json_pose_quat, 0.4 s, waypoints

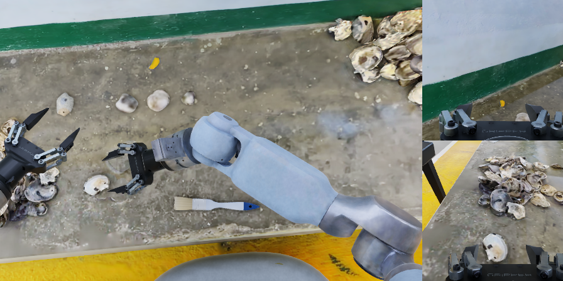R 370 263 55, -7 81 -58, 99 13 7, 68. L 464 322 200, 72 -57 -39, -61 -79 3, 76. Camera 167 53 1207, 22 -2 -98, -10 -100 0
{"right": {"position": [0.370, 0.263, 0.055], "rotation": [0.326, -0.574, -0.678, -0.325], "gripper": 0.068}, "left": {"position": [0.464, 0.322, 0.200], "rotation": [0.190, 0.791, -0.264, 0.518], "gripper": 0.076}}

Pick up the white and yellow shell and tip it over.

{"right": {"position": [0.365, 0.266, 0.043], "rotation": [0.339, -0.595, -0.663, -0.303]}, "left": {"position": [0.435, 0.313, 0.200], "rotation": [0.418, 0.833, -0.016, 0.363], "gripper": 0.078}}
